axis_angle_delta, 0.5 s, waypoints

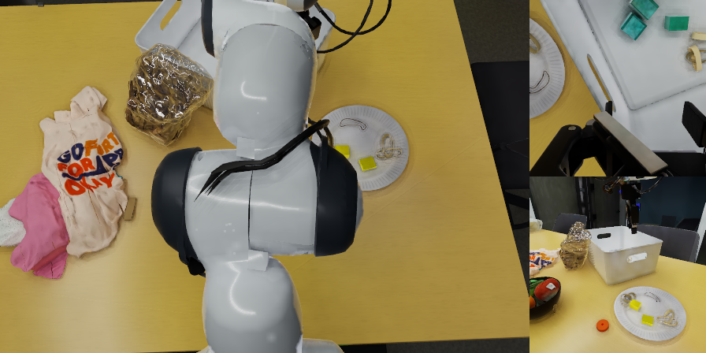R 659 -151 217, 9 -6 -99, 86 51 5, 67. Camera -2 -5 1014, 40 -5 -92, -14 -99 0

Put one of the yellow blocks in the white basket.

position: -15.2 -8.2 -2.8; rotation: 0.12 0.09 -0.99 26.5; gripper: 6.8
